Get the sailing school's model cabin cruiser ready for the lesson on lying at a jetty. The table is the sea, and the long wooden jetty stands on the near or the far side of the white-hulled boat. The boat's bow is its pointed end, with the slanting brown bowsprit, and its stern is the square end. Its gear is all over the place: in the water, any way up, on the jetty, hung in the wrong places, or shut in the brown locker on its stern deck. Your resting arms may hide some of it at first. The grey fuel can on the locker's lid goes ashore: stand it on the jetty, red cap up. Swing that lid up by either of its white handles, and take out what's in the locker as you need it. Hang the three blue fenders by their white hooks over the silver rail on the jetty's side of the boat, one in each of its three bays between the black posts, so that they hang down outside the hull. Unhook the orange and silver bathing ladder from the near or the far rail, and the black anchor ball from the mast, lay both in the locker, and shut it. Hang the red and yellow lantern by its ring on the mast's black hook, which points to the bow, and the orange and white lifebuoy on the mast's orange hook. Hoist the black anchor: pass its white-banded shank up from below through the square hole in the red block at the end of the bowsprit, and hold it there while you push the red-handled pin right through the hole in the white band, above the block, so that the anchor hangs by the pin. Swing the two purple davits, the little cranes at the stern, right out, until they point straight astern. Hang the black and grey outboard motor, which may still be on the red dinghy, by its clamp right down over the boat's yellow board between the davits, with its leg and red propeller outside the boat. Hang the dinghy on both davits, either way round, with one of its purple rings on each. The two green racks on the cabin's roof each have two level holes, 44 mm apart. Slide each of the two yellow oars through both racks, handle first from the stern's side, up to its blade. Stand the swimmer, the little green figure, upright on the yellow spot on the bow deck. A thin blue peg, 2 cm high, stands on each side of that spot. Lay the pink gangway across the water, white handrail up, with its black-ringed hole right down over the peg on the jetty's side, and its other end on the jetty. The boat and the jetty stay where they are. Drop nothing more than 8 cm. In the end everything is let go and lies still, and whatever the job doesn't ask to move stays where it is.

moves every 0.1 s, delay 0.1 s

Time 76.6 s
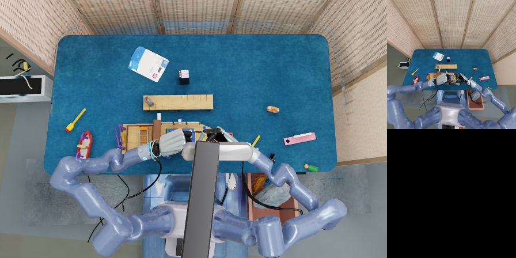C580 R515776280420472446451477584044e617762218 L500774273574556463566430527030e399743256

R525504519503502495500
R529497528509506488500
R532492535514509481500
R535489537515511479500 L490499502503500504490
R535491535515512478500 L481498503505500509490
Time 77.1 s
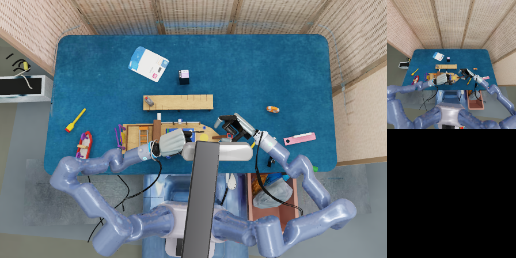C580 R531774295411502454455473585044e620752218 L499774273573558464567431526030e398740255

R534491532515513478500 L472499505508499512490
R534493531514514479500 L467501506510498514490
R532495530513515480500 L471501505508497511490
R531497530513516479500 L478502504506497508490
R528499530512517480500 L489502502503498504490
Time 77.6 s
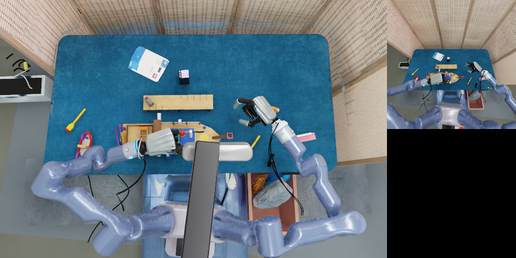C580 R547771311413547483465466587044e621751213 L485774275561575475579442520030e393726250

R527501531511518481500 L496501501
R523504531510518482500
R520505531509518482500
R513504525507515487500
R509503519505511491500
